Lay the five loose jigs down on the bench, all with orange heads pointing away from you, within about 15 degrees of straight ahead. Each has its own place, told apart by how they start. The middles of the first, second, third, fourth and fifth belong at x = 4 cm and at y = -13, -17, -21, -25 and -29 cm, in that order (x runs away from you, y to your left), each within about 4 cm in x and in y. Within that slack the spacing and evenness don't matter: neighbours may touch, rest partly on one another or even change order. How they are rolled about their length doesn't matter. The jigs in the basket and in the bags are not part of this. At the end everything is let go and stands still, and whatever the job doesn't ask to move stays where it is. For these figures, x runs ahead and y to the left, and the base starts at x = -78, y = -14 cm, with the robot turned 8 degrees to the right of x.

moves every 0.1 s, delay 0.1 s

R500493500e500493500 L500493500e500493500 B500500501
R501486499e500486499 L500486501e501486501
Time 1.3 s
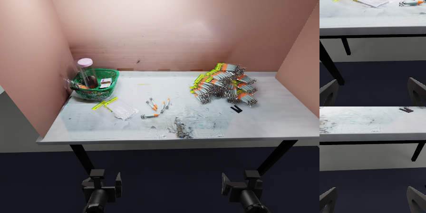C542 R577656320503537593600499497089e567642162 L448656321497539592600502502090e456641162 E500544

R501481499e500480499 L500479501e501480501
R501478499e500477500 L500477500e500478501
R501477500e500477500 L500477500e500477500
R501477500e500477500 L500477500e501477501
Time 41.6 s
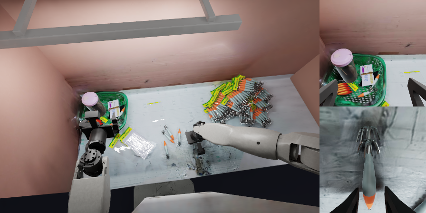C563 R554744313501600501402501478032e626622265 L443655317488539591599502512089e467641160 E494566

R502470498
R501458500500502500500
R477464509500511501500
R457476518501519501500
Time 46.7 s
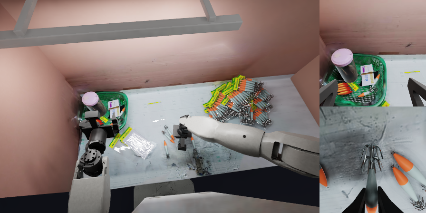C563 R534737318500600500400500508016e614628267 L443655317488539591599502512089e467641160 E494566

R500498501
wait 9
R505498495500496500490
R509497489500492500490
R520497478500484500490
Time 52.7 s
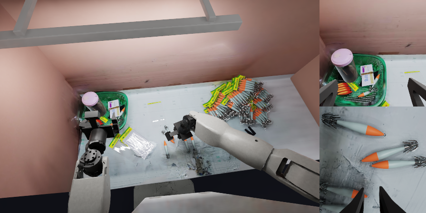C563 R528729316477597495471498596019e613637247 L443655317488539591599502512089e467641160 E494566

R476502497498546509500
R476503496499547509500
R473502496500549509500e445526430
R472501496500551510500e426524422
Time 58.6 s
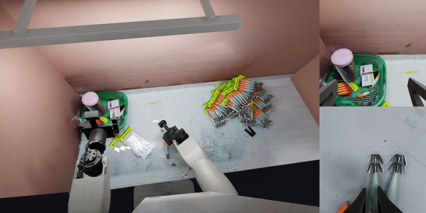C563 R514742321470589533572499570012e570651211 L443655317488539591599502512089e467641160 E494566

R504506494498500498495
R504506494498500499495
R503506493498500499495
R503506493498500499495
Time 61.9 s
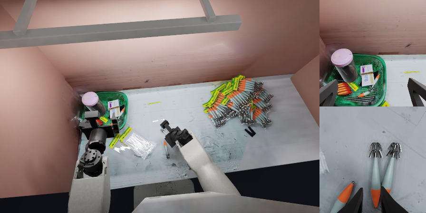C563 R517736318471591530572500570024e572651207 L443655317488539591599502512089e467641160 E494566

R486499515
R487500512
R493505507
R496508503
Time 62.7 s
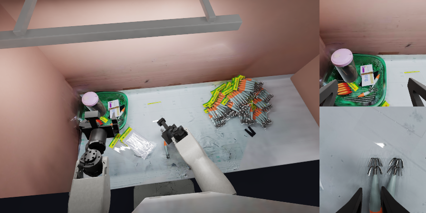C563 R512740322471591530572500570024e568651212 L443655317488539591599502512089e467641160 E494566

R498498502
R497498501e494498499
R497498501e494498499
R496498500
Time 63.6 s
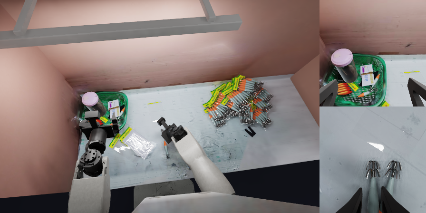C563 R512739323471591531572499570024e566651212 L443655317488539591599502512089e467641160 E494566

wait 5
R500500500
R500501501
R500505500
R501508500
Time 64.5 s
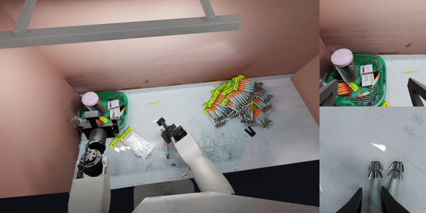C563 R512741322470591530571500570024e566651213 L443655317488539591599502512089e467641160 E494566

R501509501
R501507503
R502507500
R503506498
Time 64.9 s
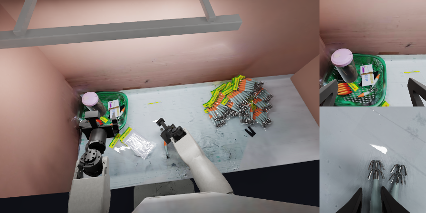C563 R512743324471590531571499570024e565651214 L443655317488539591599502512089e467641160 E494566

R501502499
hold
hold
hold
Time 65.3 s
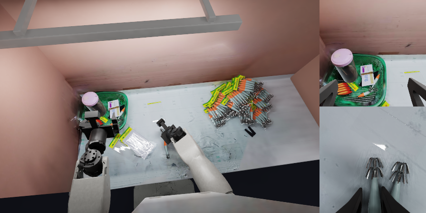C563 R512744323471591531571499570024e565651214 L443655317488539591599502512089e467641160 E494566

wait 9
R501499499500500500495
R501499500500500500495
R500498500500500500495
R500498500500500500495
R500498500500500500495
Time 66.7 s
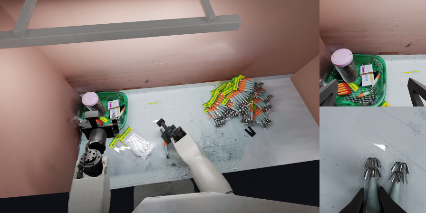C563 R512744323471591531571499570017e565651214 L443655317488539591599502512089e467641160 E494566

R500498500500500500495
R500498500500500500495
R500498500500500500495
R500498500500500500495
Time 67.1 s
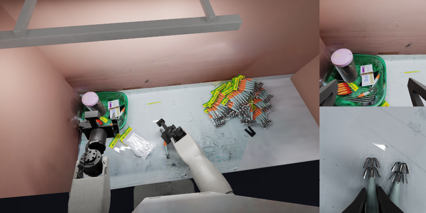C563 R512744323471591531572499570016e565651214 L443655317488539591599502512089e467641160 E494566

R501494499500500500508
R502490498
R504483496
R507479494
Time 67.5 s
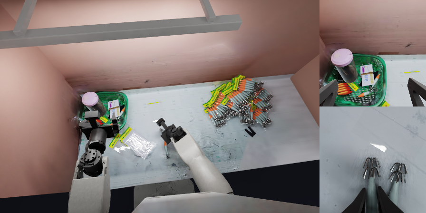C563 R512741323470590531572500570016e566651213 L443655317488539591599502512089e467641160 E494566

R508482494
R505486495
R502492496
R501496497
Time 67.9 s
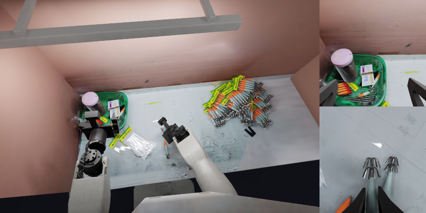C563 R513735322470590531572500569016e568651210 L443655317488539591599502512089e467641160 E494566

R501499498
R502500498
R502499498
R501499499
hold
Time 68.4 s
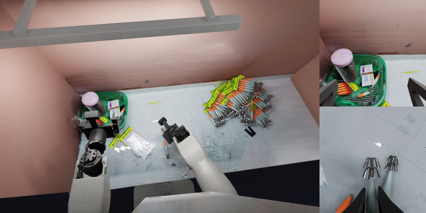C563 R514735321471590531572500569016e569651209 L443655317488539591599502512089e467641160 E494566

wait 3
R501498499500498500490
R501497499500497500490
R503496498501488499490
R504495496501479499490
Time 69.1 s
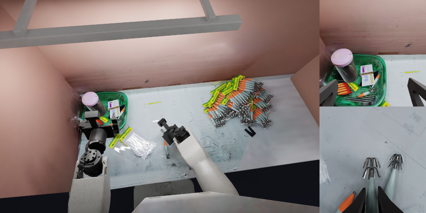C563 R513736318468591527567501575016e574651211 L443655317488539591599502512089e467641160 E494566

R509495496501468499490
R517495500503461499490
R519495499503453499490
R520497496502448499490e549484555
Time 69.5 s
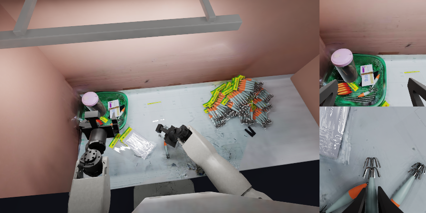C563 R512734313458590510525501597016e590649222 L443655317488539591599502512089e467641160 E494566

R520498493502446499490e538482556
R521497498503448499490e527482553
R518495500503450499490
R514495500502452499490
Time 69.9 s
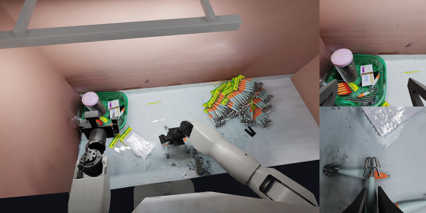C563 R518735305463590479452501588016e601644240 L443655317488539591599502512089e467641160 E494566

R509494498502454500490
R508495497502454501490
R508495495501454501490
R508496496501454500490
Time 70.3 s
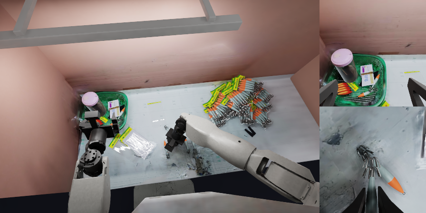C563 R522735300484590460407500538016e601640253 L443655317488539591599502512089e467641160 E494566

R505495497501458501490
R500494497501462501490
R499497499500473501490
R499499500500482501490e497488521
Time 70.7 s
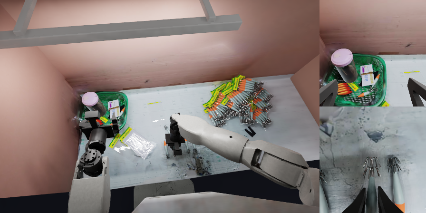C563 R525735296507591458401500485016e599637261 L443655317488539591599502512089e467641160 E494566

R499503501500492500490e499488521
R500503508501497500490
R501505511
R499507506
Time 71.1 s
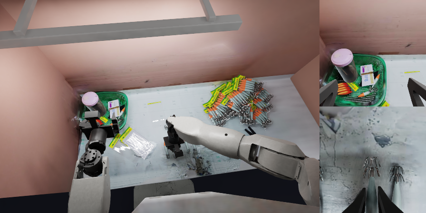C563 R526738297510591459402501478015e598635266 L443655317488539591599502512089e467641160 E494566

R496506500e496491515
R495505499e497489518
R498501507
R498499514
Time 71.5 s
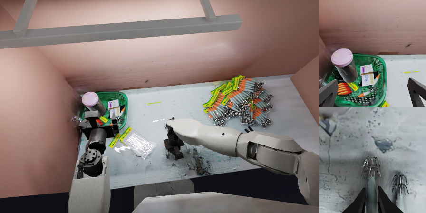C563 R526742295510590458403500477015e597633269 L443655317488539591599502512089e467641160 E494566

R497500507
R496502501e497491513
R496502500e497489516
R498499506
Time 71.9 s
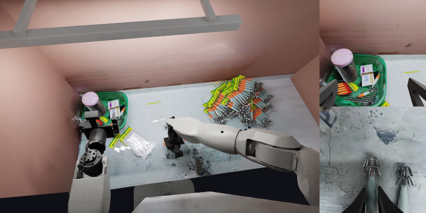C563 R526744293511590457403500477016e596632272 L443655317488539591599502512089e467641160 E494566

R496496513
R497497506
R496498501500500501519
R497498500500500501519e499495505
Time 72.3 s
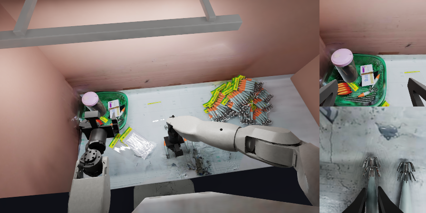C563 R525743297510591459403500478018e596630274 L443655317488539591599502512089e467641160 E494566

R497498500500500501515e499495505
R498497503
R497496504
R499498501
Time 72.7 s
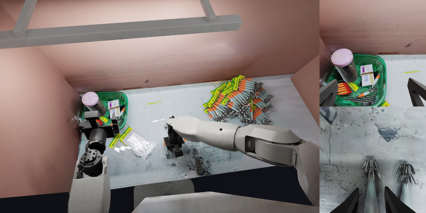C563 R525743297510591459403500477032e596630275 L443655317488539591599502512089e467641160 E494566

hold
hold
hold
hold
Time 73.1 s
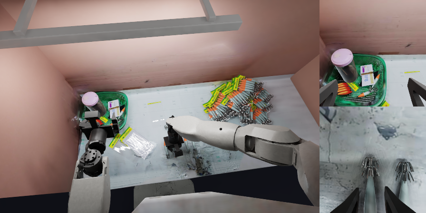C563 R525743297509591459403500477032e596630275 L443655317488539591599502512089e467641160 E494566

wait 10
R503494499
R505489498
R506475499
R507464502
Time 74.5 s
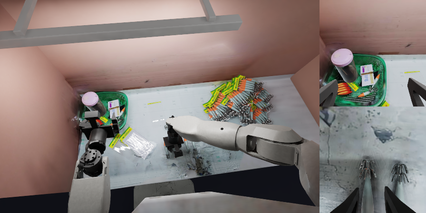C563 R525739295509590458403500477032e599629276 L443655317488539591599502512089e467641160 E494566

R503468506501504500500
R500477509501508500500
R500489509500518499500
R500496508500527499500
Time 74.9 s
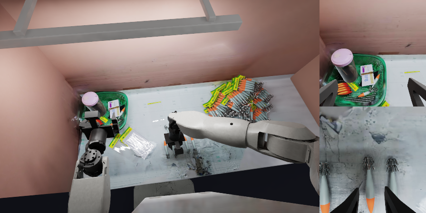C563 R524730299504591458400499490032e605626276 L443655317488539591599502512089e467641160 E494566

R500500511500536499500
R502503508499542499500
R504503506498545500500
R505504505498545500500
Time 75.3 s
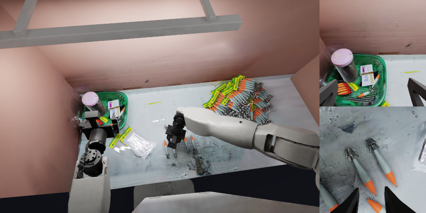C563 R521729306479591464412499547032e610628270 L443655317488539591599502512089e467641160 E494566

R505504506499545499500
R504504506499545499500
R502503504498545500500
R502504502497546500500
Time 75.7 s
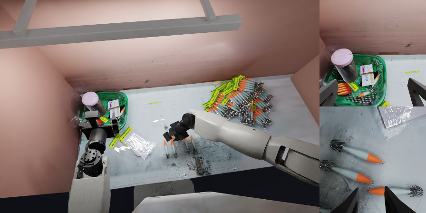C563 R521728314461591486461498592032e616631258 L443655317488539591599502512089e467641160 E494566

R501504500498541500500
R501504494498526500500
R498504494497525500500e491515464
R496501497498520500500e489512471
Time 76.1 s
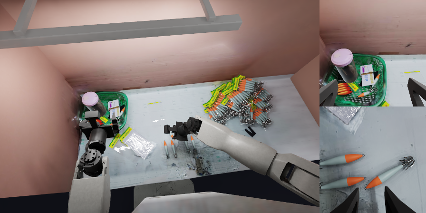C563 R523730316460591503506499600032e616637244 L443655317488539591599502512089e467641160 E494566

R494498504500531501500
R494503500498540501500
R494504501498547502500e450527435
R491505497497548502500e432527430
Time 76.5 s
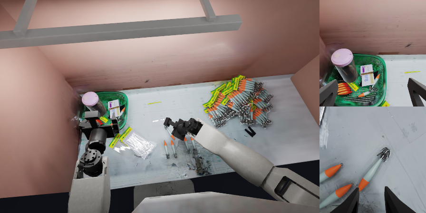C563 R524728324465591524549496587032e607643232 L443655317488539591599502512089e467641160 E494566

R490504496497543502500e427522437
R491504496497540502500e424517443
R494507496497531502500e437510458
R496511495497523501500e452506471
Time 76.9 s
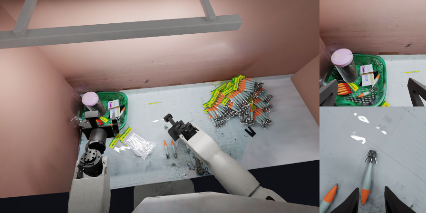C563 R522729326476590536579497561032e590649218 L443655317488539591599502512089e467641160 E494566

R495515492497512501500e471502484
R494517490498503501500
R500510495
R504506499
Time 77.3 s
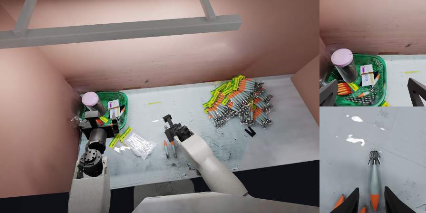C563 R519734324478591536585500552032e580651213 L443655317488539591599502512089e467641160 E494566

R503502500
R502501500
R502500500
hold
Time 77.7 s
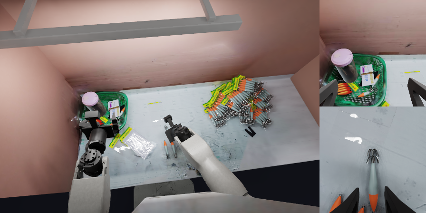C563 R520734324478591536585499552032e580651213 L443655317488539591599502512089e467641160 E494566

R502500500
hold
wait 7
R500501499
R500503499
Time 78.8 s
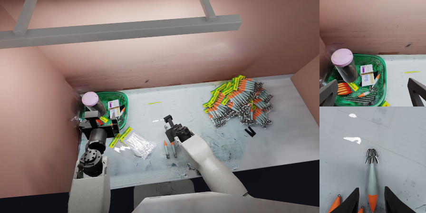C563 R520735324478590537585499552032e580651213 L443655317488539591599502512089e467641160 E494566

R500511498500499500500
R499518498
R499520499
R497516501
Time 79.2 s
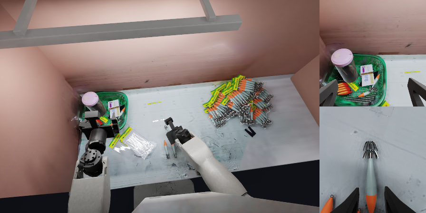C563 R522743322479591536585499552032e580651213 L443655317488539591599502512089e467641160 E494566

R495506504
R495501504
R496498503500499501495
R497497502500499501495
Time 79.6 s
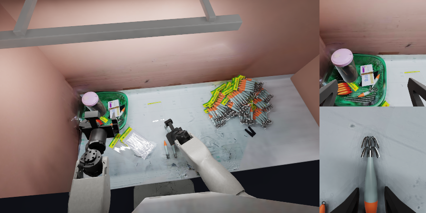C563 R521745322479591536585499552031e579651215 L443655317488539591599502512089e467641160 E494566

R497497502500499501495
R497497502500500500495
R498497502500500500495
R499497502500500500495
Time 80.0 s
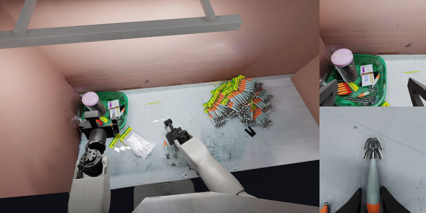C563 R521745323478591536585500553023e579651215 L443655317488539591599502512089e467641160 E494566

R499497501500500500495
R499498500500500500495
R500498500500500500495
R500498500500500500495
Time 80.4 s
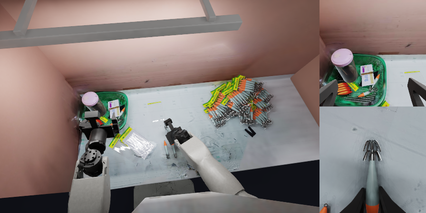C563 R521745323478591536585499553017e579651215 L443655317488539591599502512089e467641160 E494566

R500498500500500500495
R500499500500500500495
R500499500500500500495
R501494499500500500508
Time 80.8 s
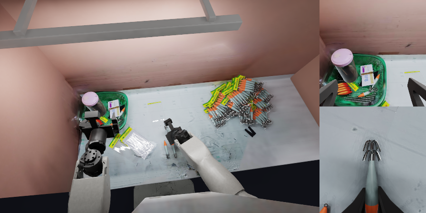C563 R521745323478591536585499553016e579651215 L443655317488539591599502512089e467641160 E494566

R501489498
R503482495
R505478493
R507483492
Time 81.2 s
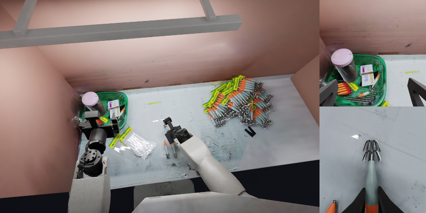C563 R520739322477590536584500553016e580651214 L443655317488539591599502512089e467641160 E494566

R507488494
R505493497
R503497498
R503500499
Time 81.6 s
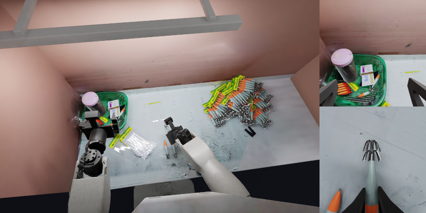C563 R521736321478590536585499553016e582651211 L443655317488539591599502512089e467641160 E494566

R503500498
R503500498
R503500499
R502499499
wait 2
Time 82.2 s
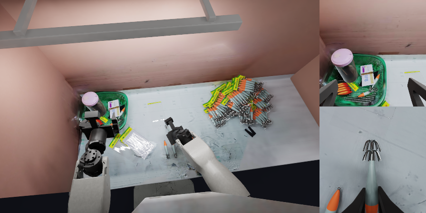C563 R521736321478591536585499553016e582651211 L443655317488539591599502512089e467641160 E494566

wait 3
R500498500500498500490
R501498500500497500490
R502496499500489500490
R502495497500482500490
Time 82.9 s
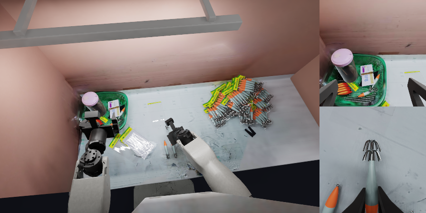C563 R521737318475591533581501558016e587650213 L443655317488539591599502512089e467641160 E494566

R508494500502471499490
R515494505503463499490
R516495503503454499490e564473566
R517495503502451499490e555470568
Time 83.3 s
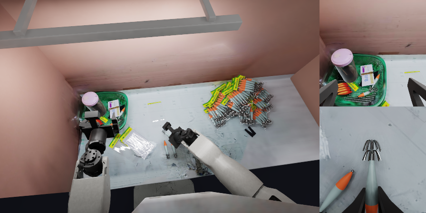C563 R520735315462590521552502585016e603646224 L443655317488539591599502512089e467641160 E494566

R519497504502461498490e539475555
R520497505502460498490e530475553
R517497507502472498490
R513496507502468499490
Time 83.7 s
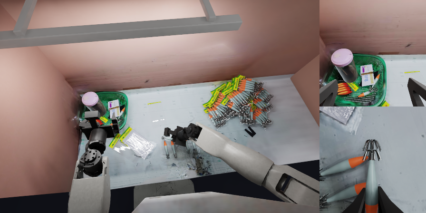C563 R524736313458591502506501600016e614639241 L443655317488539591599502512089e467641160 E494566

R507495501501462500490
R506497501501471499490
R508494508502469500490
R510495502501459500490
